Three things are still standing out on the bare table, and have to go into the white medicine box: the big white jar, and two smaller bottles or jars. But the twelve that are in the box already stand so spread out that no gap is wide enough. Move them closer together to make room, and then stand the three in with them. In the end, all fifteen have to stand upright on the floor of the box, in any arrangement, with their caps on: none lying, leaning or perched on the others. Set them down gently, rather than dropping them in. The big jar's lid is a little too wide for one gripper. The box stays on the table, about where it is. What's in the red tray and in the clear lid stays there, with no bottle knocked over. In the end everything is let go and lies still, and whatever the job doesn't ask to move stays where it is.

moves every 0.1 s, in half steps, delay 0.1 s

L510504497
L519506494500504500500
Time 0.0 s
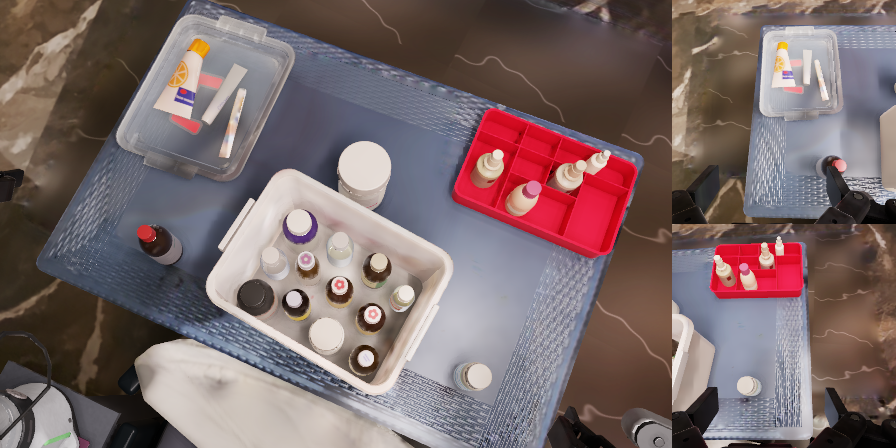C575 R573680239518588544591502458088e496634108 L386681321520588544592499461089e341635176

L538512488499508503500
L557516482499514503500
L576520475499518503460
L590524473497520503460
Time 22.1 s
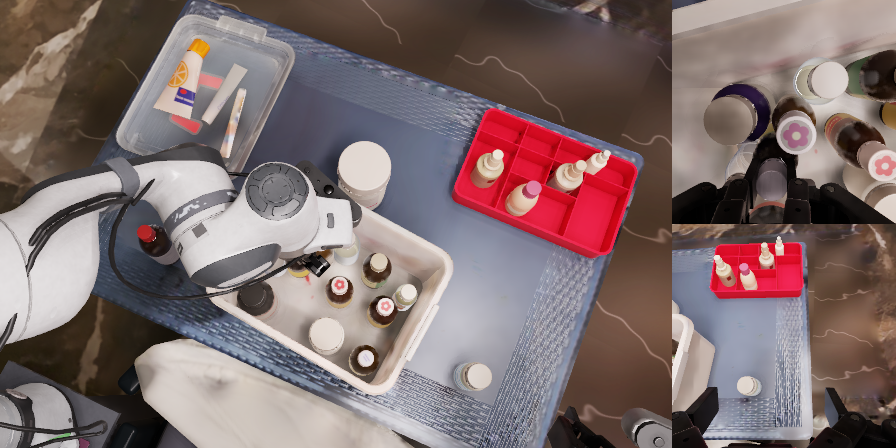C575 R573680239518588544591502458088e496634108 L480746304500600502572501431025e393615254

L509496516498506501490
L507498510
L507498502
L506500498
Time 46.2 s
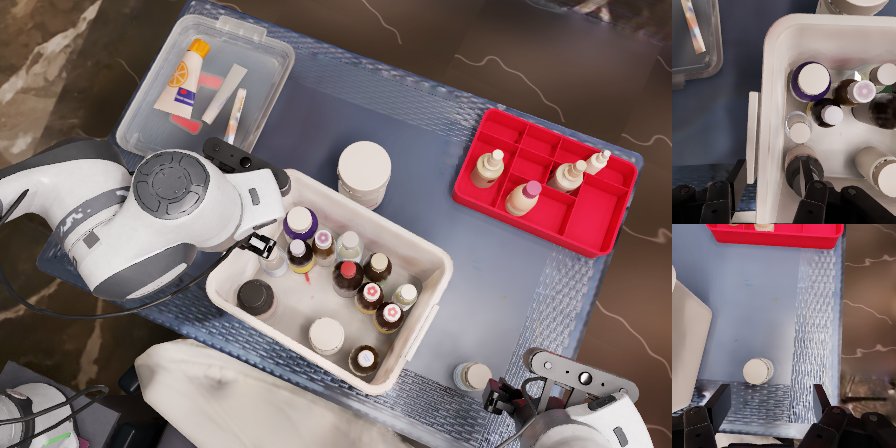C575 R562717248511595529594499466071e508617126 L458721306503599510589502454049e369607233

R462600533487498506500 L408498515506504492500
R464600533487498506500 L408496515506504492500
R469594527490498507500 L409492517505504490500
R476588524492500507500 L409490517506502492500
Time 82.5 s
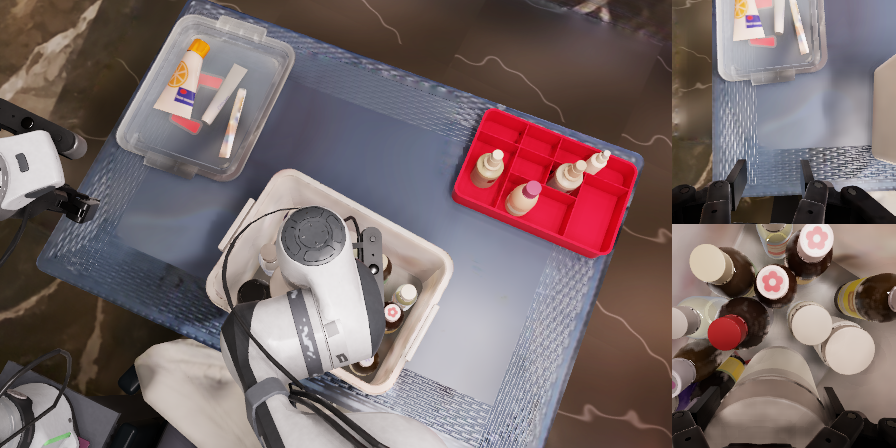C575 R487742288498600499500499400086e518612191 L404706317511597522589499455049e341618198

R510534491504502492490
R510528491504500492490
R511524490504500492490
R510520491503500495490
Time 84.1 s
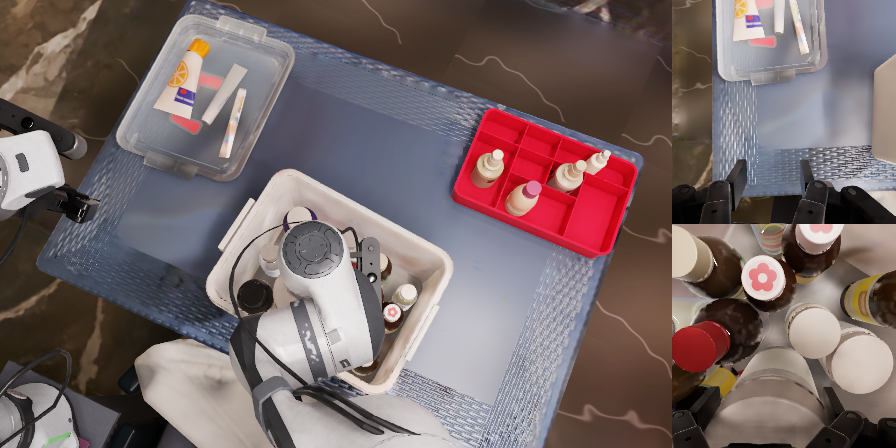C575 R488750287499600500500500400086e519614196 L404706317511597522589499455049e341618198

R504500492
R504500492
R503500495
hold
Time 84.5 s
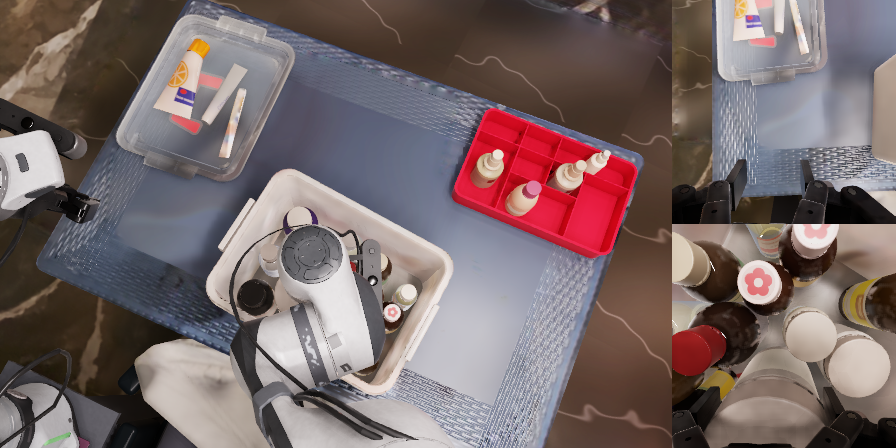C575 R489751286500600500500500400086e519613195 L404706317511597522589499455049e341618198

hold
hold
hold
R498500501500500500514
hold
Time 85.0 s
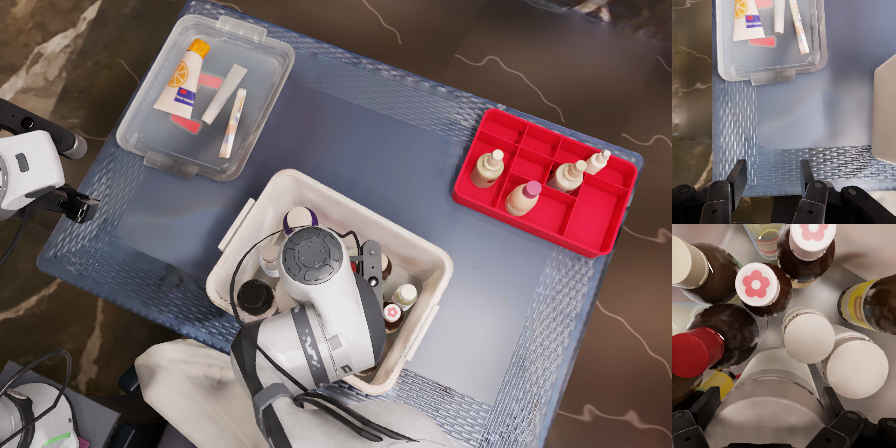C575 R489751286500600500500500400086e519613195 L404706317511597522589499455049e341618198

hold
hold
hold
hold
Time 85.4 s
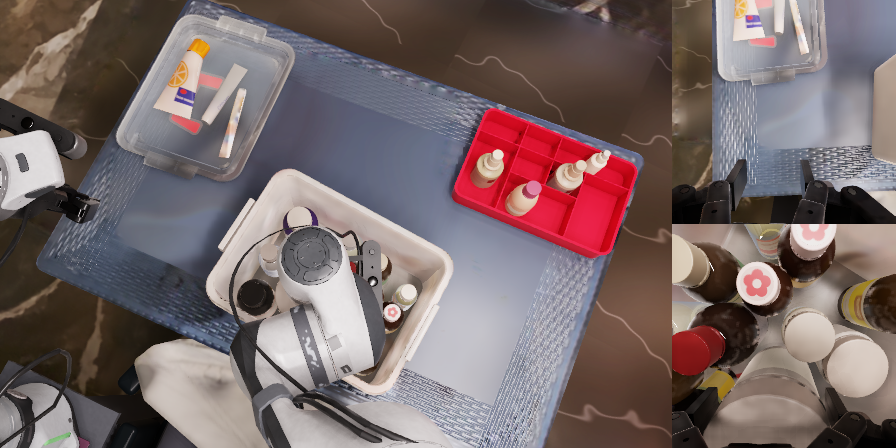C575 R489750286500600501500501400088e519613195 L404706317511597522589499455049e341618198

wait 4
R508498499
R517496501
R517486501
R515476500
R510460497
R507446496
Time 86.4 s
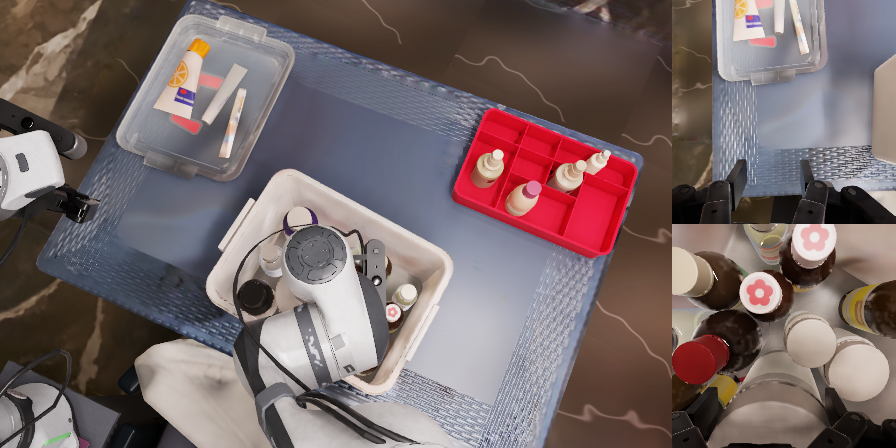C575 R490749287500600501499501400088e519613194 L404706317511597522589499455049e341618198

R504420494
R501400496
R496374495
R494358496497498505500
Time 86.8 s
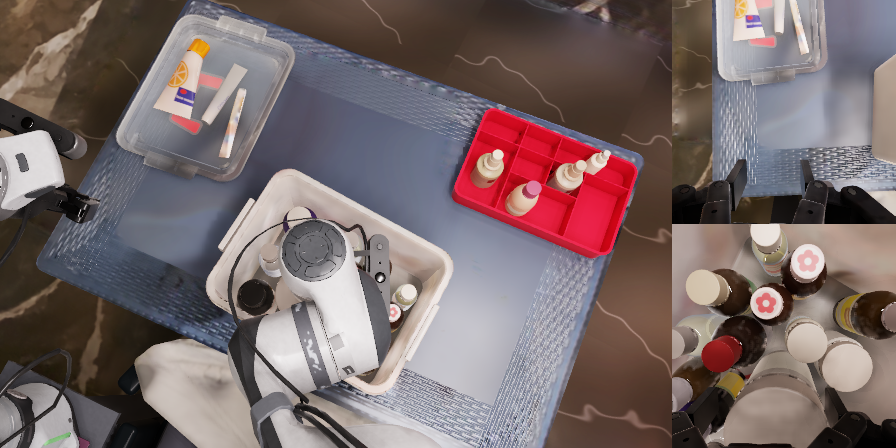C575 R492739287502600502499502400088e518610187 L404706317511597522589499455049e341618198

R488356495496496506500
R484360497496496506500
R464386505496496506500
R448410515496494508500
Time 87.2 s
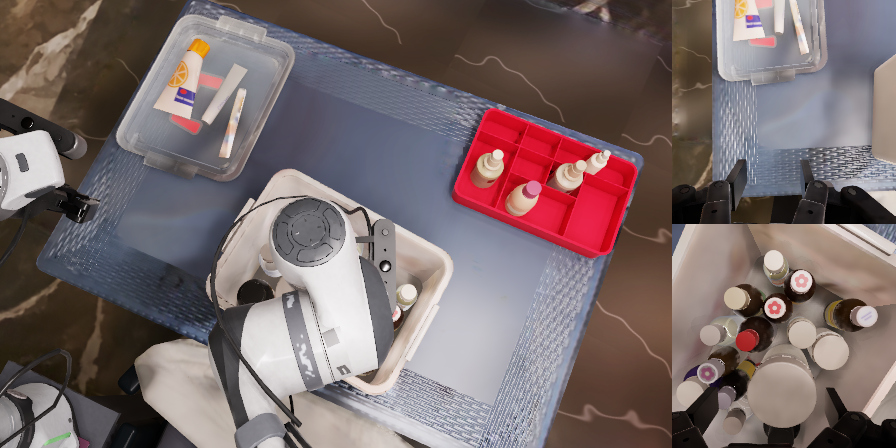C575 R492719287504600502498502400088e518608177 L404706317511597522589499455049e341618198

R435438519494494508500
R431456520494496508500
R439472520492498509500
R447482519492500509500
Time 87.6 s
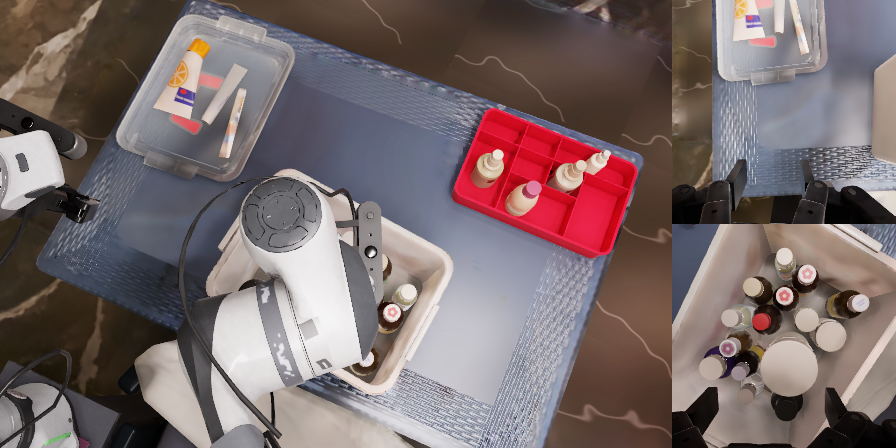C575 R486708289504600503500503400088e517608175 L404706317511597522589499455049e341618198

R461492515492500507500
R470498512492500507500
R475502508494500506500
R478502505494500506500
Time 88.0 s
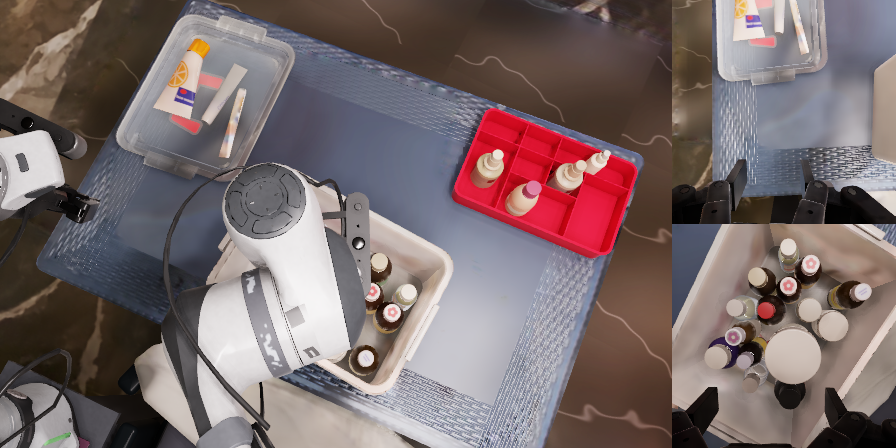C575 R483706290503600503500503400088e517608177 L404706317511597522589499455049e341618198

R480500502494500506500
R480500502494500506500
R480500504496500506500
R487500504497500505500
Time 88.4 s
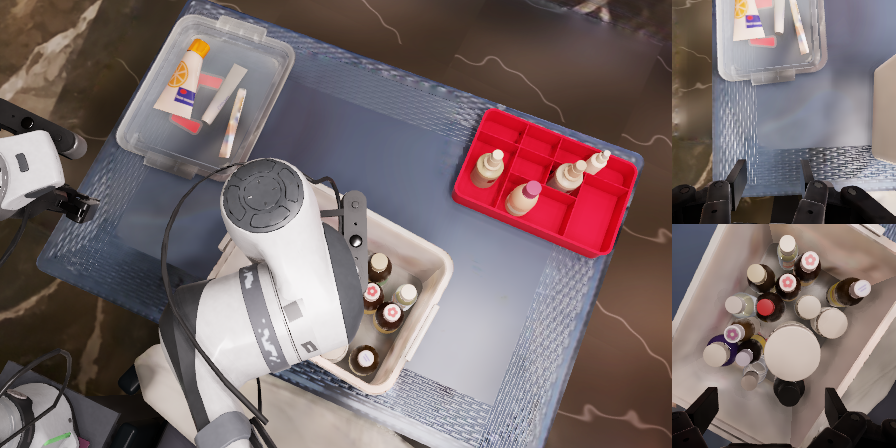C575 R482706290502600501500501400088e517608178 L404706317511597522589499455049e341618198

R494500502
hold
R504500499
R504500499
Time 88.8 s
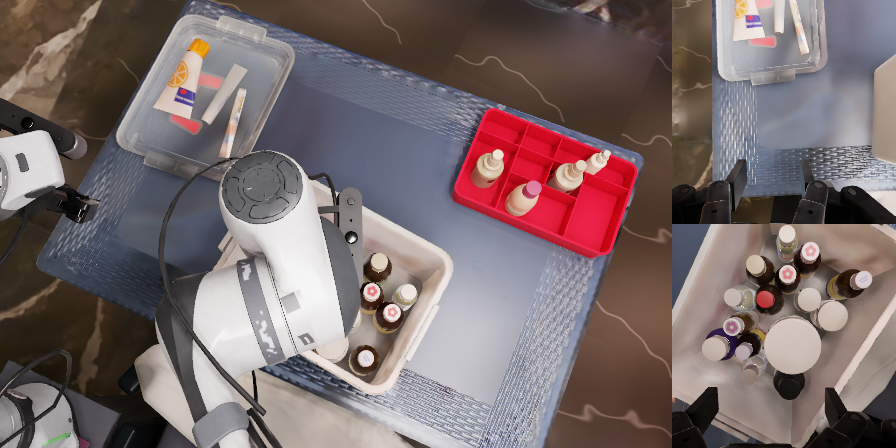C575 R480706291500600500499500400088e517608180 L404706317511597522589499455049e341618198

hold
hold
hold
hold
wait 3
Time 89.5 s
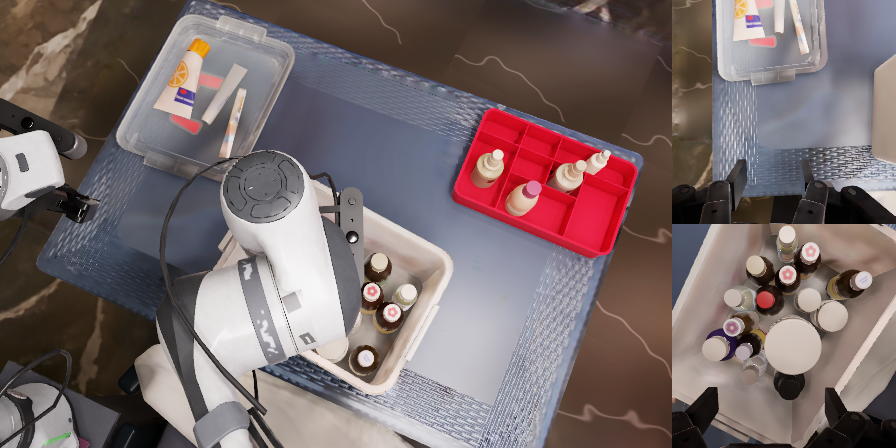C575 R480706291500600500499500400088e517608180 L404706317511597522589499455049e341618198

hold
hold
hold
hold
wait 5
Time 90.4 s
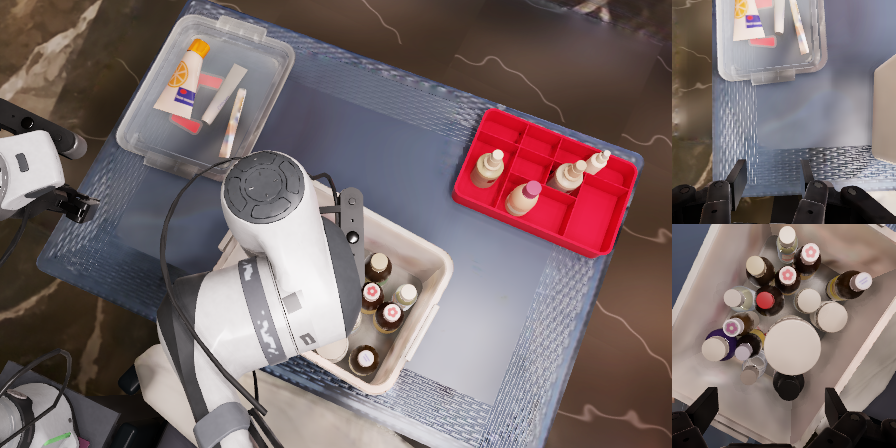C575 R481706291500600500500500400088e517608180 L404706317511597522589499455049e341618198

hold
hold
hold
hold
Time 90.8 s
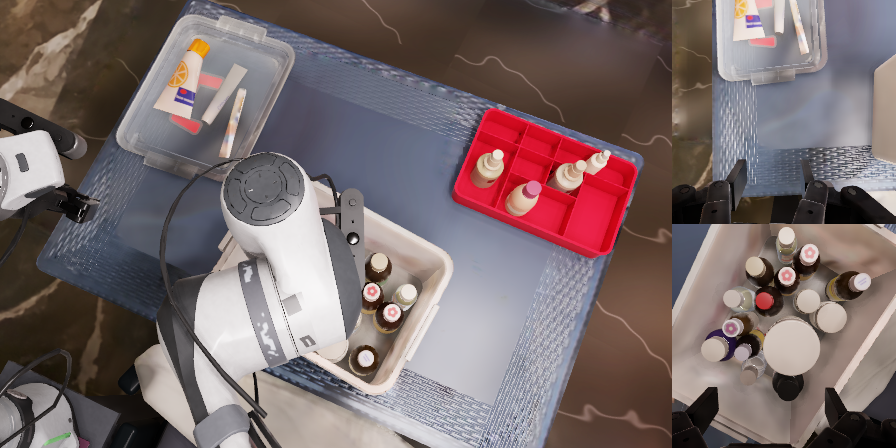C575 R481706291500600500500500400088e517608179 L404706317511597522589499455049e341618198

hold
hold
hold
hold
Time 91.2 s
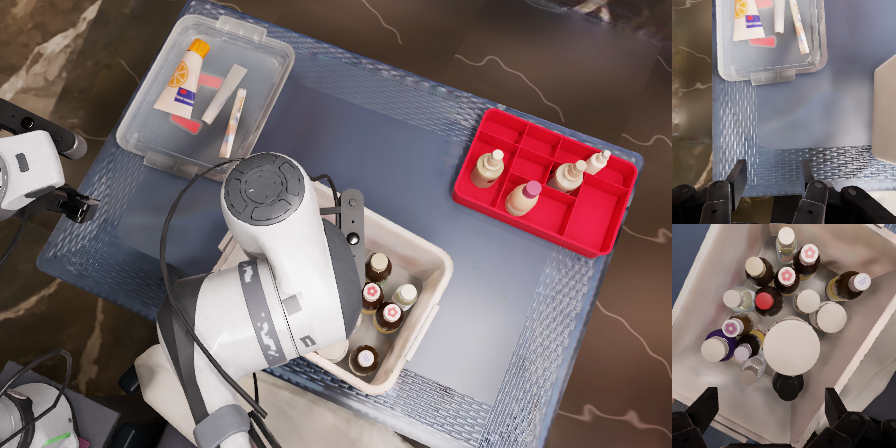C575 R481706291500600500500500400088e517608179 L404706317511597522589499455049e341618198

done
